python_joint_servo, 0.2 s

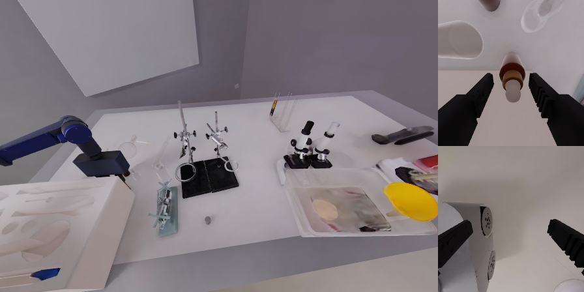R joints -96 78 100 -102 20 48 -9, 253 -423 -330, 19 0 -98, -1 -100 0, 82. L joints -30 50 -5 -80 -85 90 -46, 659 445 91, -7 -1 -100, 10 -100 0, 39. Base. Camera 327 0 623, 71 1 -71, 0 -100 -1
right.servo_j([-1.672, 1.367, 1.746, -1.785, 0.348, 0.832, -0.158])
right.gripper.move(0.082)
left.servo_j([-0.525, 0.873, -0.094, -1.402, -1.491, 1.575, -0.796])
left.gripper.move(0.039)
base.move(0.000, 0.000, 0.000)

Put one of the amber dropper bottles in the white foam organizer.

left.gripper.move(0.008)
